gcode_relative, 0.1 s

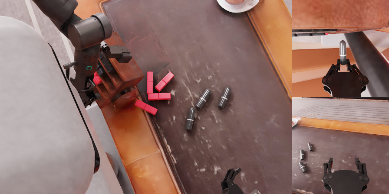R 369 -217 157, 81 14 -57, 16 -99 -2, 72. L 58 170 172, -38 -31 -88, 23 -95 23, 20. Camera 141 -73 1124, 9 19 -98, 91 -42 0

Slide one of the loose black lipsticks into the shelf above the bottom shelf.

T2 G91 G1 X4.0 Y-0.1 Z-3.1 A0.0 B0.0 C0.0 S0.0
